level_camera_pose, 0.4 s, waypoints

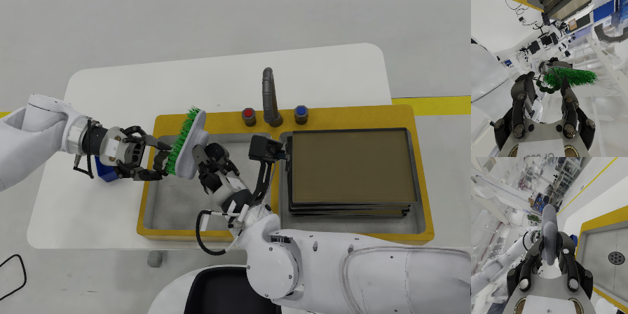R -160 563 285, -54 -5 84, 36 89 29, 23. L -250 596 284, 92 24 -31, 39 -42 82, 48. Camera 867, -16 89 42, 99 17 0
R460641321446495584536589529023 L438649321592524469539458582048

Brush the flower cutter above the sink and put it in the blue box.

R459641322446495584537589529000 L438649321592524469539458582041
